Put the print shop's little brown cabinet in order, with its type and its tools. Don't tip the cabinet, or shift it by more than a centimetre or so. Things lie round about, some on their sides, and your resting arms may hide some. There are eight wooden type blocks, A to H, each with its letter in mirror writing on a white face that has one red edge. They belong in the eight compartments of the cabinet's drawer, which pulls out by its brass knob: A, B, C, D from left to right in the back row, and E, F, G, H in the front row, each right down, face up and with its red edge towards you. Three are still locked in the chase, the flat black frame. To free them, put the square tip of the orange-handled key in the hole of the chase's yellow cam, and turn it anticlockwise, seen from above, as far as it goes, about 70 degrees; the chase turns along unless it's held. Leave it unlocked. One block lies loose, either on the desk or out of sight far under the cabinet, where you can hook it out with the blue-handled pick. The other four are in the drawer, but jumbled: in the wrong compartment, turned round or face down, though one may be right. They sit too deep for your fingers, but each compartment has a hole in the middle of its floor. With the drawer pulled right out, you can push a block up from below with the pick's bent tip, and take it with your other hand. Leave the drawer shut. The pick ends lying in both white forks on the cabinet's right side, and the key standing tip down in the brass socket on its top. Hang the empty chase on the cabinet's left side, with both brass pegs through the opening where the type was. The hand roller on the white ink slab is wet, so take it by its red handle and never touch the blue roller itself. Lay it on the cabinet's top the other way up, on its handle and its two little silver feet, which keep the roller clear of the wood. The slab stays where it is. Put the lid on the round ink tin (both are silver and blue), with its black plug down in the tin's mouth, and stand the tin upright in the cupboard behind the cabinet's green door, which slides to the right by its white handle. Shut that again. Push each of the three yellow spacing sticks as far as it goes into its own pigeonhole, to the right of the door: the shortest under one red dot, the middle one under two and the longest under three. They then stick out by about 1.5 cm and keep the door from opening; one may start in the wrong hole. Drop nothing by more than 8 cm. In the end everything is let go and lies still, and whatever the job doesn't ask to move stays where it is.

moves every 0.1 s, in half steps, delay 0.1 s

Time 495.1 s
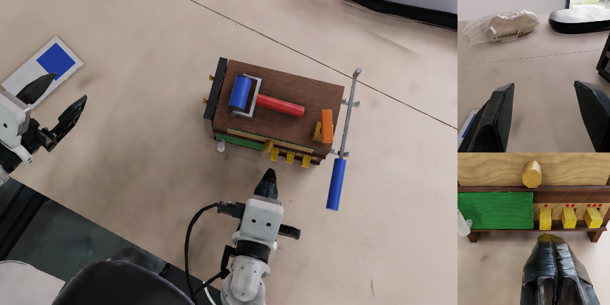C579 R518694281524524594597500476000e522683194 L447672306556520580582500443050e407661224

R503506510
R504506511
R503504510
R504506507
R503506505
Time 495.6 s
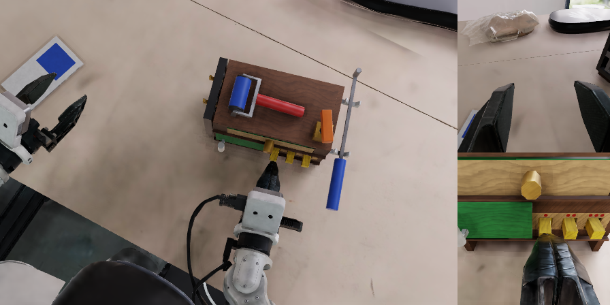C579 R519694283524524594597499476000e522683196 L447672306556520580582500443050e407661224

R501506506
R501506506
R501506506
R503506505
R503504505
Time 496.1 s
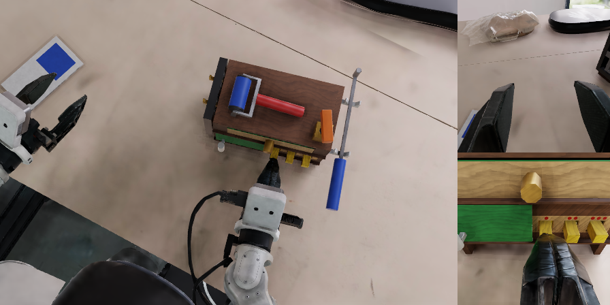C579 R519694285524524594597499476000e522683197 L447672306556520580582500443050e407661224

R501504506
R500504504
R500500500
hold
R499500498
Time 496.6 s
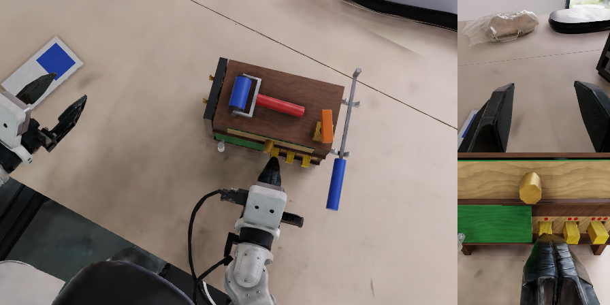C579 R519694285524524594597499475000e522684198 L447672306556520580582500443050e407661224

hold
hold
hold
hold
R498500492500500500520
R498496483500500500520
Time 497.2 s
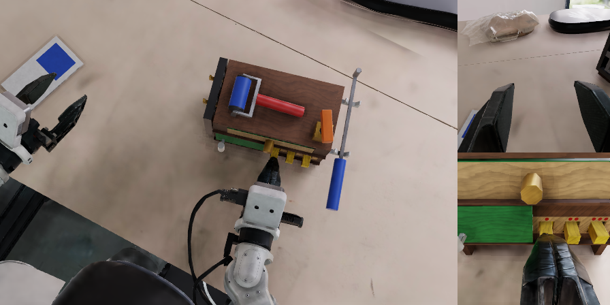C579 R519694285524524594597500476005e522683196 L447672306556520580582500443050e407661224

R494492469502500499515
R494488460
R510480447
R527470442504502498500
R537466439
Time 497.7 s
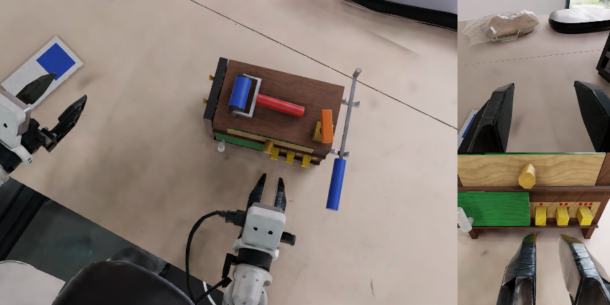C579 R521692275524525594597498475020e524680188 L447672306556520580582500443050e407661224

R544462444505504502500
R550464445505504502500
R554464448505504502500
R559464449505504502500
R563464452507504501500
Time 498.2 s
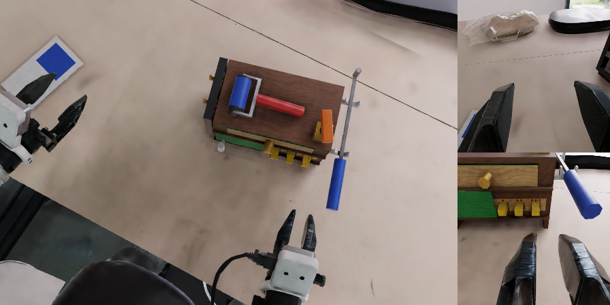C579 R531686262526525593596499473020e528670174 L447672306556520580582500443050e407661224

R565464456506504499500
R567462456506506499500
R572464456506506499500
R573464458506506499500
R579468461505506497500
